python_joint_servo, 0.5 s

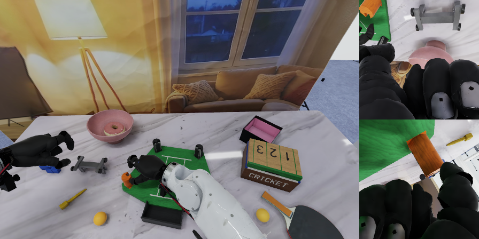R joints -70 -89 51 -60 -50 -23 3, 451 164 75, -19 76 -62, -97 -25 0, 42, tips -63 -105 192, -52 -158 205, -50 -116 104, -25 -109 113, -14 -106 107. L joints 94 0 -62 -105 -1 -4 6, 449 342 199, 18 -60 -78, 96 28 0, 36, tips -25 114 211, -11 150 211, -23 116 122, -2 110 119, 11 106 111. Camera 164 -9 619, 72 1 -69, 0 -100 -2
right.servo_j([-1.230, -1.559, 0.885, -1.051, -0.877, -0.410, 0.054])
right.gripper.move(0.042)
right.move_thumb(-0.063, -0.105, 0.192)
right.move_index(-0.052, -0.158, 0.205)
right.move_middle(-0.050, -0.116, 0.104)
right.move_ring(-0.025, -0.109, 0.113)
right.move_little(-0.014, -0.106, 0.107)
left.servo_j([1.634, -0.001, -1.085, -1.836, -0.026, -0.066, 0.112])
left.gripper.move(0.036)
left.move_thumb(-0.025, 0.114, 0.211)
left.move_index(-0.011, 0.150, 0.211)
left.move_middle(-0.023, 0.116, 0.122)
left.move_ring(-0.002, 0.110, 0.119)
left.move_little(0.011, 0.106, 0.111)

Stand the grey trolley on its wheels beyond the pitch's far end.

right.servo_j([-1.259, -1.529, 0.906, -1.205, -0.838, -0.347, 0.165])
right.gripper.move(0.046)
right.move_thumb(-0.062, -0.105, 0.192)
left.servo_j([1.716, -0.041, -0.994, -1.869, -0.122, 0.104, 0.438])
left.gripper.move(0.035)
